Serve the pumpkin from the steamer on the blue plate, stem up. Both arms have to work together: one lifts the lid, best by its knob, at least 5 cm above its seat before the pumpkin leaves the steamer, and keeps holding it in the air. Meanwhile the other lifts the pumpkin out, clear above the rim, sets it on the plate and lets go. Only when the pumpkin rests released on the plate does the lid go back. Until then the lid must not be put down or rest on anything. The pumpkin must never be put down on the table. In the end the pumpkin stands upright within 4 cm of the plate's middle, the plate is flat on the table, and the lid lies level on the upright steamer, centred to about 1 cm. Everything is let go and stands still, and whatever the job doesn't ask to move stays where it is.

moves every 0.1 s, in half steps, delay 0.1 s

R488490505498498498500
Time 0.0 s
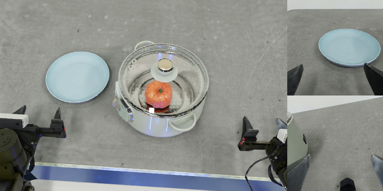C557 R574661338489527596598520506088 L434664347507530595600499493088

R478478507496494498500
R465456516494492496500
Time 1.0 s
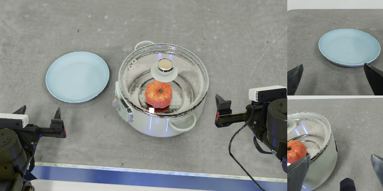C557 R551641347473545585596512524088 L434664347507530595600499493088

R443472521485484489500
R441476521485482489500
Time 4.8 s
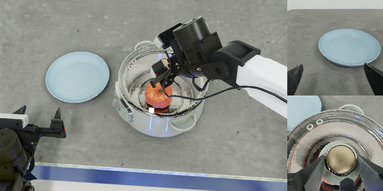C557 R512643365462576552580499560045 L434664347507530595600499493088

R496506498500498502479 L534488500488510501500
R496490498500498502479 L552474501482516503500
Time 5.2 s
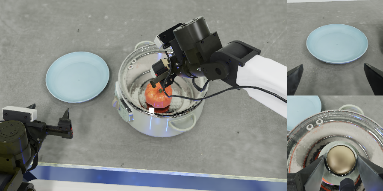C557 R512643365462577552580499560045 L444661346517542589598500481088

R496420500 L556474499478516505500
R492418506506498506490 L538482500484510503500
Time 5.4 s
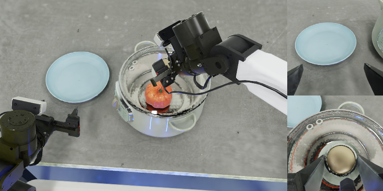C557 R513639363464580548580500560045 L450659346521549585597500475088

R509416510510504507490 L544480500482512505500
R526420507508508506490 L556476499478516507500
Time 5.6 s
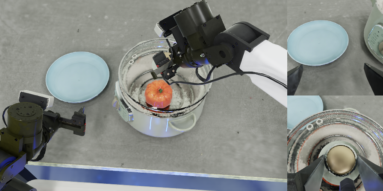C557 R514632363464579549580500560045 L456657346525556579595500470088

R524440507508508504490 L540480500486512505500
R537452510510512507490 L540484498484512505500
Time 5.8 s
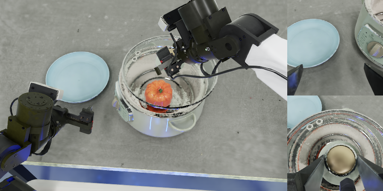C557 R517629363465580549582500558045 L460655346528560575594500465088

R551464509510518507490 L552480497478516509500
R567468508510522505490 L568470498476520509500
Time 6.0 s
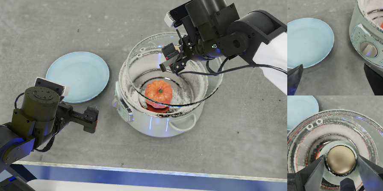C557 R521628363466580550583500555045 L464654346529565570592501461088

R569468508512522505490 L568474496477522511500
R569470508510522505490 L568478496475522513500
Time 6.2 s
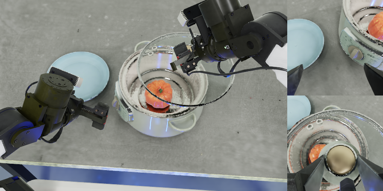C557 R530628362471580553588500548045 L472650346532572561588501453088

R569472508510522505490 L568478496475522513500
R569472510512522505490 L570482498475522515500
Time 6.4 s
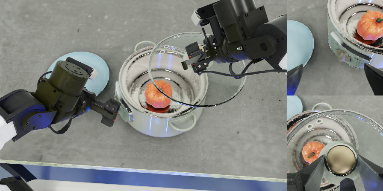C557 R536627362474580555591500542045 L479648346533578553585500447088

R569472510512522505490 L570486500477522515500
R569472510512522503490 L570494506477522517500
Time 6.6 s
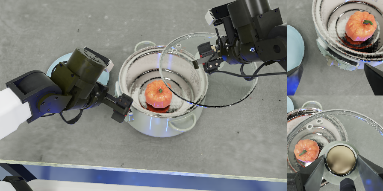C557 R541627362477579556593500538045 L485647347532582547582500443088

R569472508512520503490 L569498510479524517500
R569472508510520503490 L567506516479522517500
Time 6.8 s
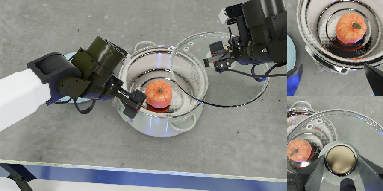C557 R548627362481579558595500532045 L492646348531587539578500438088

R565472508510518503490 L561510517483520515500
R540474508512512503490 L539512510489514511500
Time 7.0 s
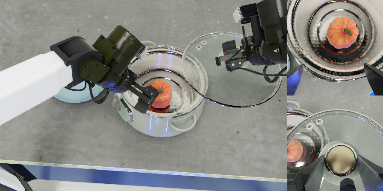C557 R556626361486579559597499524045 L499647350529590532574500433088

R531476508512508503490 L529512510490512509500
R529476508512508503490 L527512515492510508500
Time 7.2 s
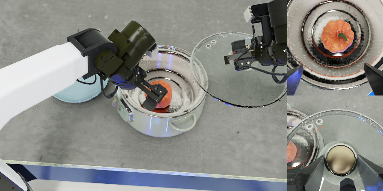C557 R558626361486579559597500523045 L500647351528591530572500431088

R533474510512510501490 L527516515492510508500
R529474510512508501490 L523514511492508506500
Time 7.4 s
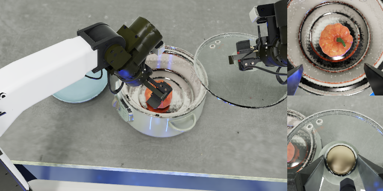C557 R561626361488579560598500519045 L503649353526593527571501429088

R521476511512506501490 L518510507494506504500
R517474511512504501490 L512510505496506504500
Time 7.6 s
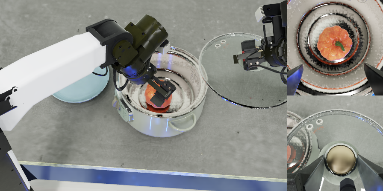C557 R564626361490580560599500517045 L505650354525593525569500428088

R513474511512504501490 L510510505496504504500
R515474511512504501490 L512510507496504504500
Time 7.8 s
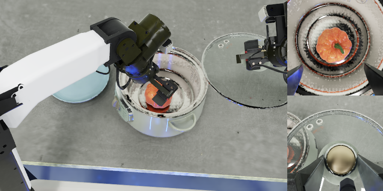C557 R565626361490580560599500516045 L506650355525594525569501428088

R515474511514504501490 L512512507496504504500
R515474511514504501490 L512512507496504504500
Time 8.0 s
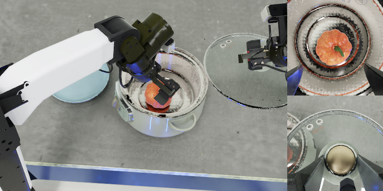C557 R567626360491580560599500514045 L507651356524594524569501427088

R509474514514502501490 L508508504
R503474514512500501490 L504506500
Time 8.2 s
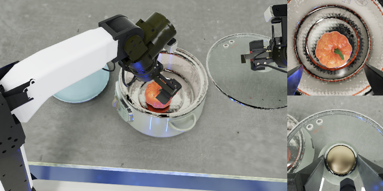C557 R568626360492580560599500514045 L508652356524594523568501427088

R499474514512500501490 L502504498
R499474514512500501490 L502504498
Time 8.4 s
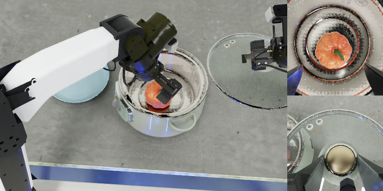C557 R568626360492580560599500514045 L508652356524594523568501427088

R499472514514500501490 L502504498
R499472514514500501490 L502504498
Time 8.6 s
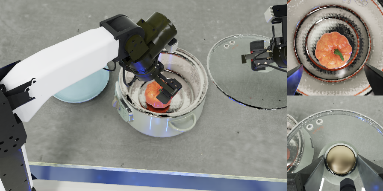C557 R567626360492580560599500514045 L508652356523594523568501427088

R501476512512500501490
R500484508508500500490
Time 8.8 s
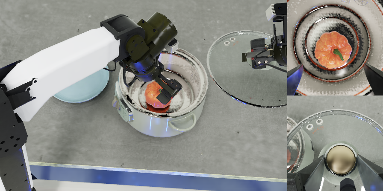C557 R567624362491577563599500514045 L508652356523595522568501426088

R500492504
R500496502
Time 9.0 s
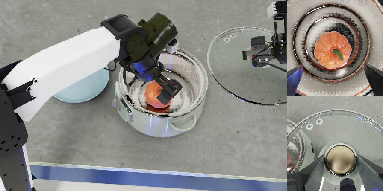C557 R567623362491577564599500514045 L508652356523595522568501426088

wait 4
L504516506
L509532512
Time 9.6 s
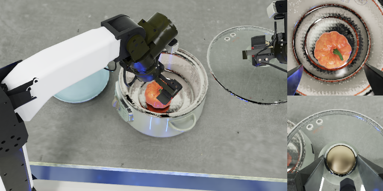C557 R567623362491576564599499514045 L508654356523595522568501426088

L515550517
L517558521
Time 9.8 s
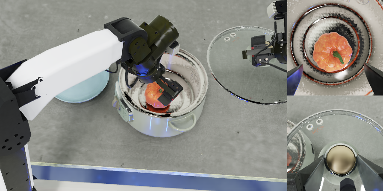C557 R567623362491576564599499514045 L510659358523595521567501426088

L517556521
L515552519
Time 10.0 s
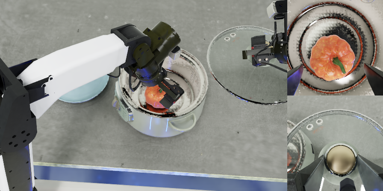C557 R567623362491576564599499514045 L511664359523595521567501426088

L511536513
L507524510
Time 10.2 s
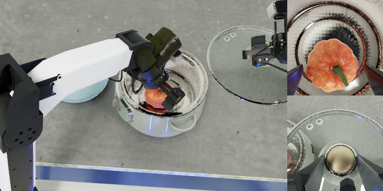C557 R567623362491576564599499514045 L512667360523595521567501426088

L502512508502500498467
L500506504502500498467
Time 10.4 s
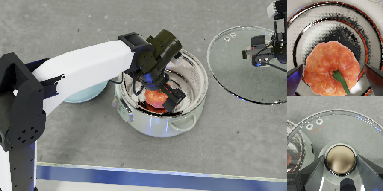C557 R567623362491576564599499514045 L512668360523595522567501426078

L500504504500500498479
L498504502500498500480
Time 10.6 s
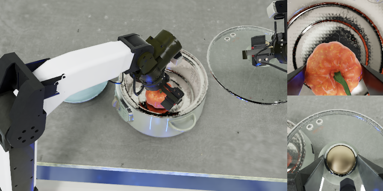C557 R567623362491576564599499514045 L513668360524595522567500426076

L498502502500498500480
L498504502500498500480
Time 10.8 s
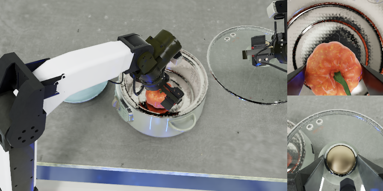C557 R567623362491576564599499514045 L513668361524594522567500426076

L496486502
L496468502
L492430502
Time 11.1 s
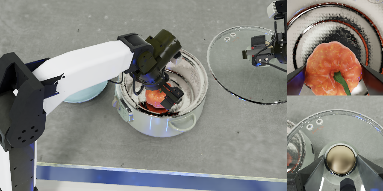C557 R567623362491576564599499514045 L512666361524595522567500426076

L492400502
L478388503500494500490
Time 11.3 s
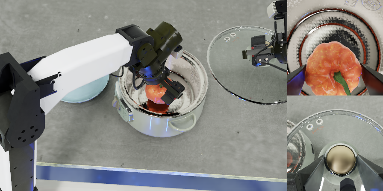C557 R567623362491576564599499514045 L512658362524594522568500426076

L464390504498492502490
L445420511498486502490
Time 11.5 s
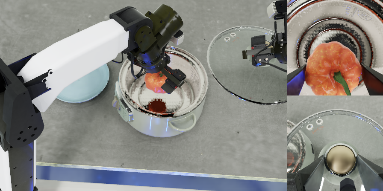C557 R567623362491576564599499514045 L509645364524594524570500428076

L433450516498482502490
L427480520498480502490
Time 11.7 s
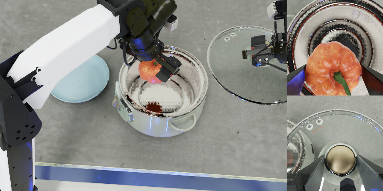C557 R567623362491576564599499514045 L504642365522595524573500432076

L427486522500480500490
L427492524500478500490
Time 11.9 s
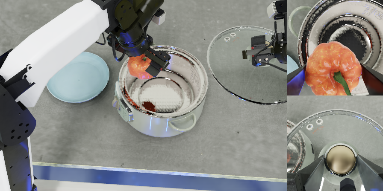C557 R567623362491576564599499514045 L497641367520595525577500436076

L429494526500478500490
L429496526502480498490
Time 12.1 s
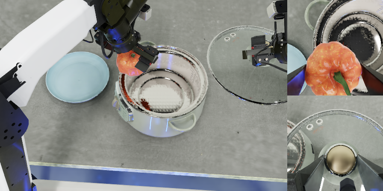C557 R567623362491576564599499514045 L488642371517595526583500444076

L427498526502480498490
L431502528504480498490
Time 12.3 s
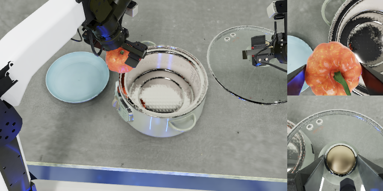C557 R567623362491576564599499514045 L483642373516595527586500449076

L433508528504480498490
L437518525502482498490
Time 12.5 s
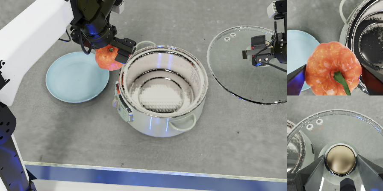C557 R567623362491576564599499514045 L476644375514595528589500455076

L439524525502482500490
L445530525504484500490
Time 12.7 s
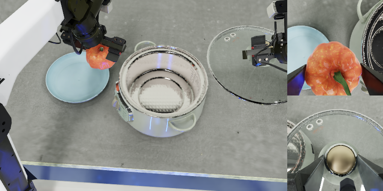C557 R567623362491576564599499514045 L470647377512595528592500461076

L447536523504486500490
L451542523506486498490
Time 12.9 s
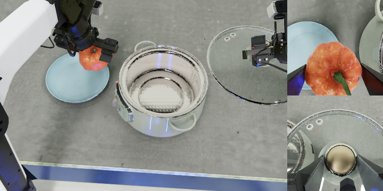C557 R567623362491576564599499514045 L465651379510595528594500465076

L455546522506486498490
L459548522506488498490
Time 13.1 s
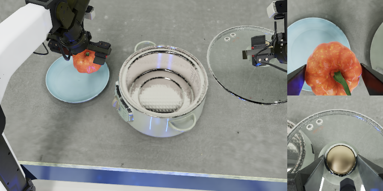C557 R567623362491576564599499514045 L459658381508595529596500471076

L465544522504490498490
L479528515504494500490
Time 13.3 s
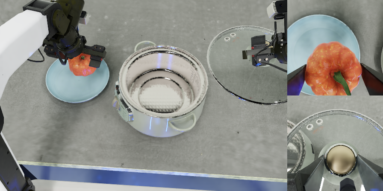C557 R567623362491576564599499514045 L456662382508595530597500474076

L485524513504496500490
L485524511504496500490
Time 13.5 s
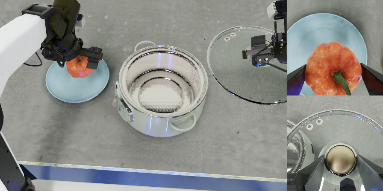C557 R567623362491576564599499514045 L454665383507595531597500476076

L481526513502494500490
L485522511
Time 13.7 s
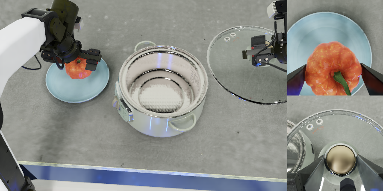C557 R567623362491576564599499514045 L453667384507595531597500477076

L490514509
L492510506502498500490
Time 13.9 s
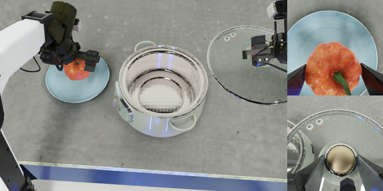C557 R567623362491576564599499514045 L451669384506595531598500478076

L492510506
L492512506502496500490
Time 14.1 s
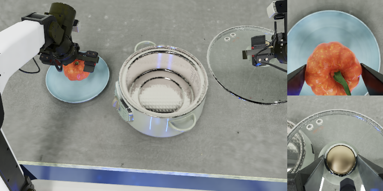C557 R567623362491576564599499514045 L451670385506595531598500479076

L492510506
L492510506
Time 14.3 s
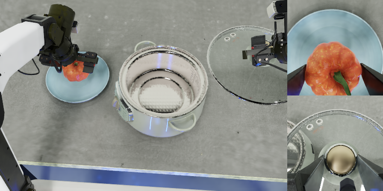C557 R567623362491576564599499514045 L450672385506595531598500480076

L494506504
L496502504
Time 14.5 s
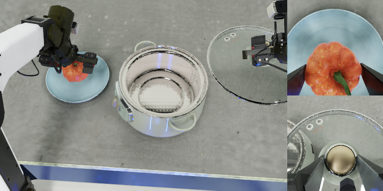C557 R567623362491576564599499514045 L449673385506595531598500480076

hold
hold
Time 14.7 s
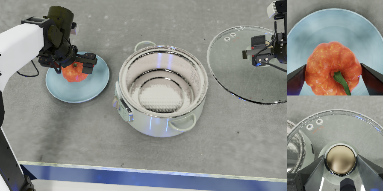C557 R567623362491576564599499514045 L449673385506595532598501480076

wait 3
L502508502
L504518504
L504526504
